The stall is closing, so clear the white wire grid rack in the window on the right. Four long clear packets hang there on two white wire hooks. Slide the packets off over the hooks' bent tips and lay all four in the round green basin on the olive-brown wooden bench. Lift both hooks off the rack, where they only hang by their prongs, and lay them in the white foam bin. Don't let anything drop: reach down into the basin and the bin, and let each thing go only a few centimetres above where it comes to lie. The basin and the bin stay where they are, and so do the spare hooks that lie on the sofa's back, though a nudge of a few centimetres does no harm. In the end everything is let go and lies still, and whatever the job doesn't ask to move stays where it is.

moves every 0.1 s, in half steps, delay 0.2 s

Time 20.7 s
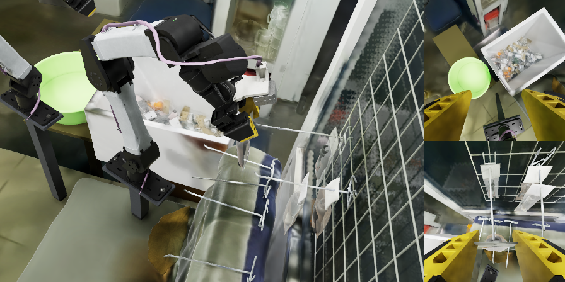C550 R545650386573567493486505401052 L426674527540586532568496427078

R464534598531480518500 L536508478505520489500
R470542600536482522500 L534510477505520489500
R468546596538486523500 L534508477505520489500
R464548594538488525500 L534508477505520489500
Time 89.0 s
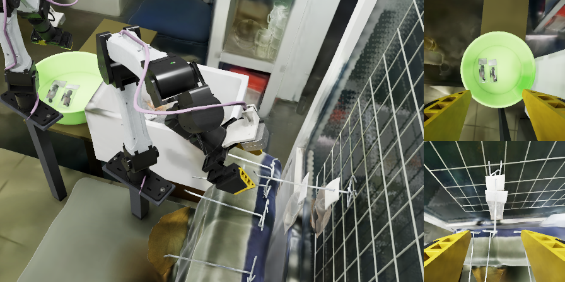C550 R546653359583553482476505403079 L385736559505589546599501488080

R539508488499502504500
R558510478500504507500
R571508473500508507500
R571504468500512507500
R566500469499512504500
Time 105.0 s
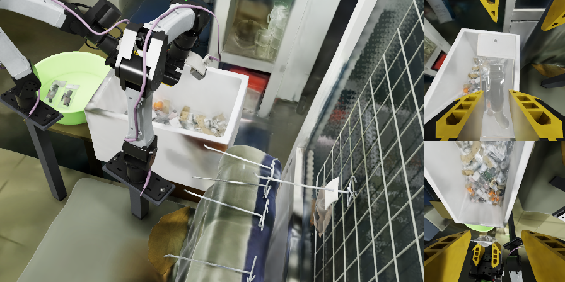C550 R492706484475595519479513403080 L465705497575566498498500400034

R549468437522502481500 L439514548496474509500
R546468437523502479500 L439514548496474509500
R545468436520500477500 L439514546496474509500
R543468435518500476500 L440516544496476509500
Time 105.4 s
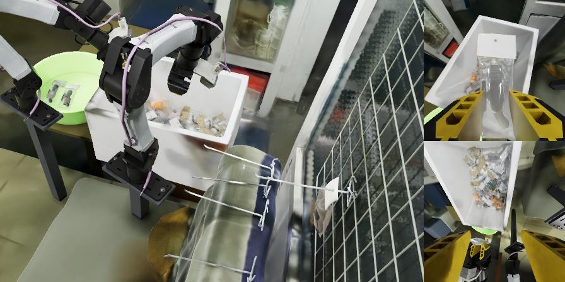C550 R501700473484594530474525407080 L456707507571569509514499401034

R540468436518500476500 L439516546496476509500
R539470434517498475500 L439516546496478509500
R536470435516498472500 L438516543496478509500
R535468437514496471500 L440516540496478509500
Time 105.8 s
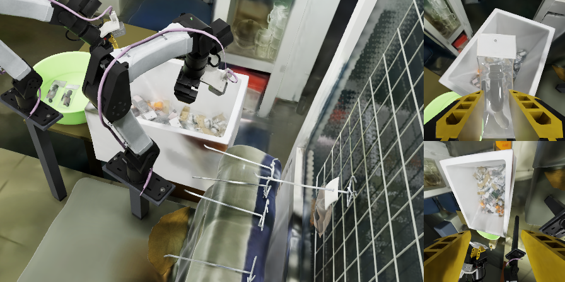C550 R509695462497592538471536411080 L448707515568571518528498404034

R535468437513496470500 L441516538494478508500
R535468437510496471500 L442518541494478508500
R534466438509494468500 L441520542494478508500
R534460438506494466500 L444520542493478507500
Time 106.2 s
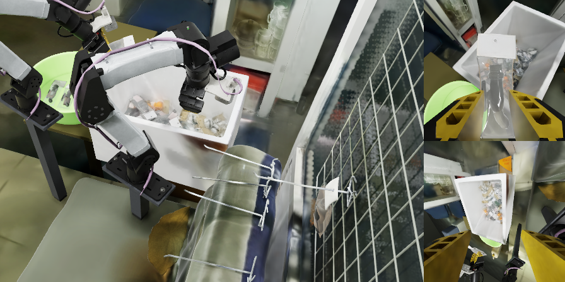C550 R516690449510590543471544415080 L439708523562574526540499408034

R534454438505494463500 L445522540493478507500
R534450438503494459500 L446524541493476507500
R534450438502492458500 L448524542493476507500
R534452438497492457500 L447528544493474507500
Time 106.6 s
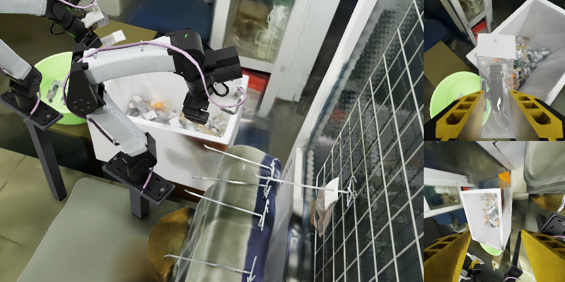C550 R521687439521588543471548417080 L432710529557576532550499414034

R534450438495492456500 L445530547493472507500
R534450438493492457500 L447528551494472506500
R533450436490494457500 L449530552494470506500
R534448434487494458500 L450530553494470506500
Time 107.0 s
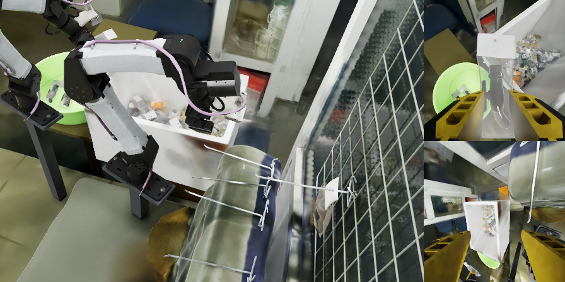C550 R527681424538583540474551418080 L423714536549579536563497422034

R534450434483496457500 L451532556497468505500
R534448431480496458500 L451532556497466505500
R535448429477496458500 L452532557497466505500
R538444424473498458500 L451536556495464504500
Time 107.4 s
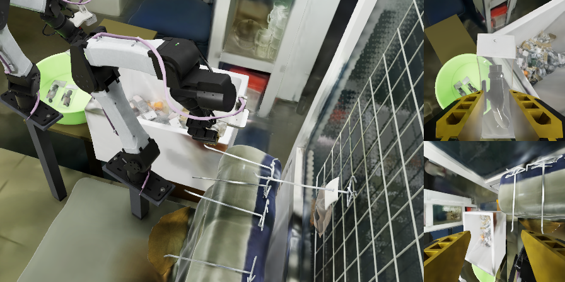C550 R531676412551579533477550416080 L416720543541583538573495431034

R537444422470500458500 L451540556495464504500
R536442421467500459500 L452540557495464504500
R535440418463502461500 L455540557495464504500
R536438416461504462500 L457540558497462505500
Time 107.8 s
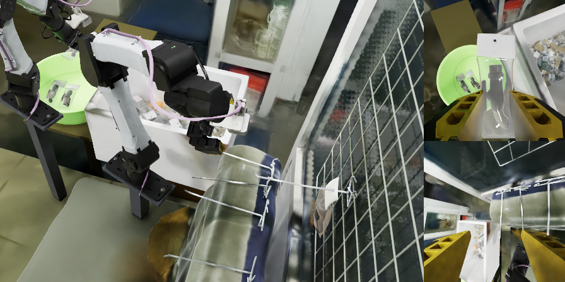C550 R534671399562575523479544413080 L410728549533586539582494444034

R534436412457506464500 L455542557497462505500
R534434409453506466500 L455544554495462504500
R531432406452508468500 L452546555495462504500
R529434406449510471500 L453546553495462504500
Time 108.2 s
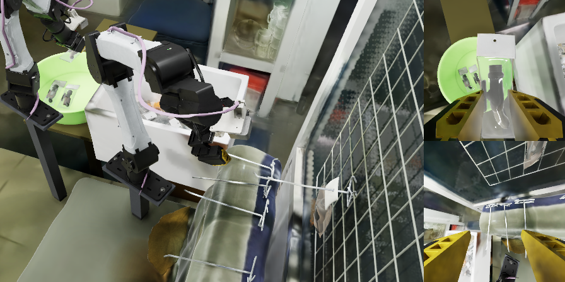C550 R537666386572569508478533408080 L405735555525588540590494457034

R523444426458508477500 L464532541498470503500
R522446431459508478500 L467528536498472503500
R520448434463508480500 L469524532498474503500
R518450433463508480500 L469528532495476504500
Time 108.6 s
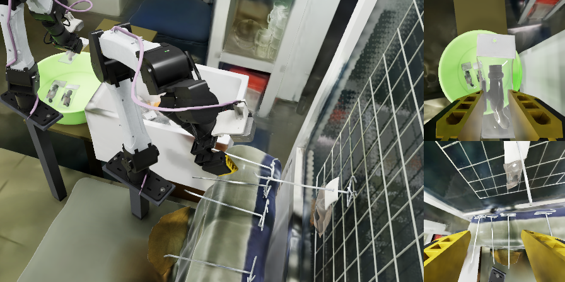C550 R540660375577563494476521405080 L400742561518590539595494470034

R516456443468506483500 L472526524495480504500
R519462450473504487500 L475522519498482503500
R520470456479502488500 L477518516498484503500
R520474458482502491500 L477518516498484503500
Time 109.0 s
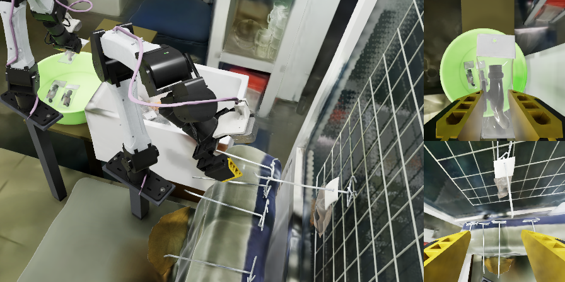C550 R541657368580558485473512404080 L397745565514591539597495478034

R518472462482502491500 L477518516496486502500
R518468466482502491500 L478518514496486502500
R518464466481502490500 L478518514496486502500
R518462466482500488500 L480518513496486502500
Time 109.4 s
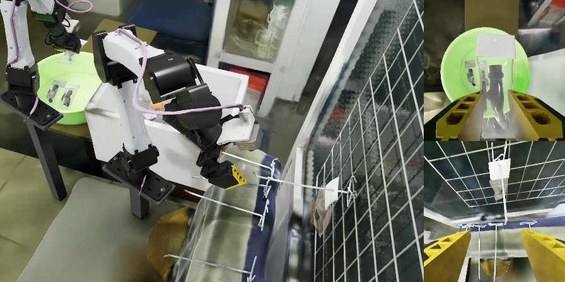C550 R543658364580558484472511405080 L396747566512591539598495482034

R516464472483500489500 L482516509498488503500
R513466477483500489500 L483514508498490503500
R509464482483500489500 L486510507499492502500
R508464484483500489500 L487510506499492502500
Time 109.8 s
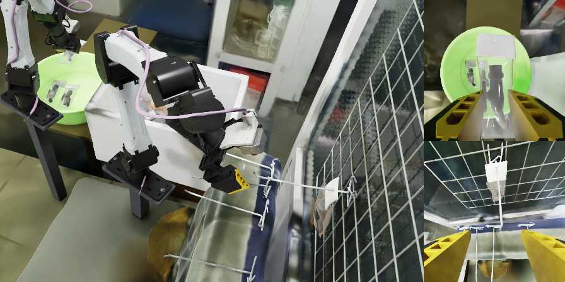C550 R544658362580558483472510405080 L395748567511592538599495484034

R508466484483500489500 L487512506497492501500
R508466484485500490500 L485512504496492502500
R507468486487500491500 L488510504496494502500
R504476491488500492500 L492504502
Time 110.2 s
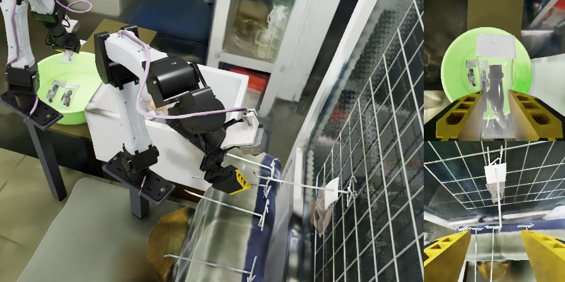C550 R545657361580557482472509404080 L394748568510592538599495486034

R503488492493500496500
hold
hold
R499504504
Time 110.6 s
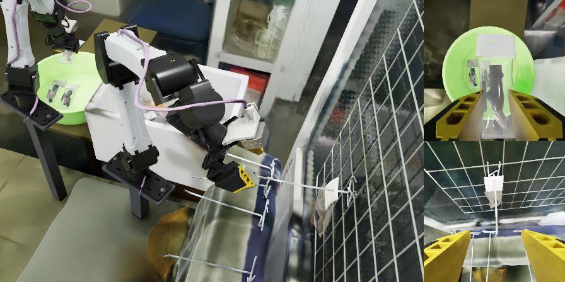C550 R546653359582553478472504404080 L393749569509592538599496488034

R499506504 L501502496
R499504504
R499506504
R499504504
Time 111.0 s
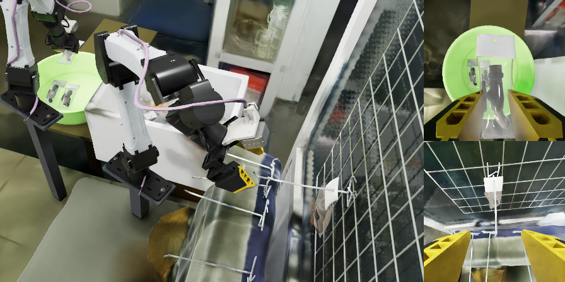C550 R546652359582552478472504404080 L393749568508592538599496488034

R499504504
R501504503
R501504503
R499504502
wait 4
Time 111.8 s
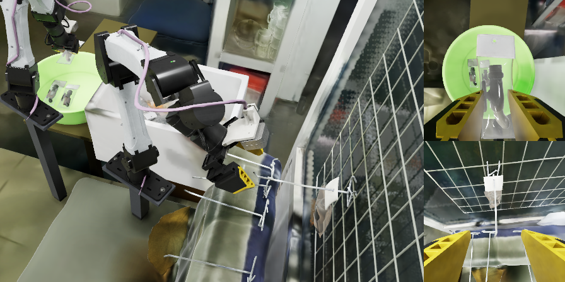C550 R546653359582553478472504404080 L393749568508592538599496488034

R513502499 L503524499
R528502494502500504500 L504548501
R541504489 L507572500
R551502481 L508582498
R554498473501504503500 L509580501
R554488469497506501500 L509578508510500499500
